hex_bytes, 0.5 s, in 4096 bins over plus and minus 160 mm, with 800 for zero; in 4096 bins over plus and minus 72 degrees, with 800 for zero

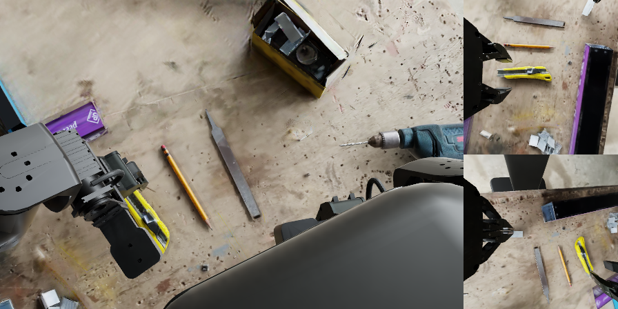R 125 865 40, -33 94 -6, -19 -1 98, 1. L -167 849 102, 3 100 1, -82 3 -57, 57. Camera 898, 0 98 19, 100 0 0

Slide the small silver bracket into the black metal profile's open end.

9E05F68D988D80168BFFF790BAA6089A88397FD001
